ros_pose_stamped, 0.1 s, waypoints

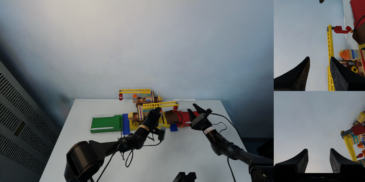R 359 -212 251, 93 35 7, -10 45 -89, 40. L 341 -28 239, 82 -57 -9, -11 0 -99, 38. Camera -112 80 872, 70 2 -72, 1 -100 -1
right_pose: {position: {x: 0.3593, y: -0.2122, z: 0.2514}, orientation: {x: -0.455, y: 0.507, z: -0.264, w: 0.683}}
right_gripper: {position: 0.0398}
left_pose: {position: {x: 0.3408, y: -0.0276, z: 0.2395}, orientation: {x: -0.360, y: 0.642, z: -0.609, w: 0.294}}
left_gripper: {position: 0.0384}

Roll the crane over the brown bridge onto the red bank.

right_pose: {position: {x: 0.3741, y: -0.1826, z: 0.2429}, orientation: {x: -0.293, y: 0.623, z: -0.140, w: 0.711}}
right_gripper: {position: 0.0401}
left_pose: {position: {x: 0.2808, y: 0.0555, z: 0.2475}, orientation: {x: -0.365, y: 0.643, z: -0.608, w: 0.290}}
left_gripper: {position: 0.0397}
